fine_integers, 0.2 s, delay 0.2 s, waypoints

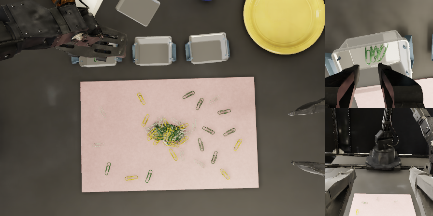R -3 -182 323, -2 100 8, 100 1 2, 62. L 176 152 42, -1 1 -100, -16 -99 -1, 21. Camera 3 -3 862, 7 2 -100, 0 -100 -2
-264,-18152,32334,-11288,-11674,-12486,6247,17588,15239,4165,-31201,2449,116,2068

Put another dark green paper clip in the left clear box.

-243,-18142,32423,-11282,-11649,-12494,6246,16588,15243,6165,-31248,2483,123,2186
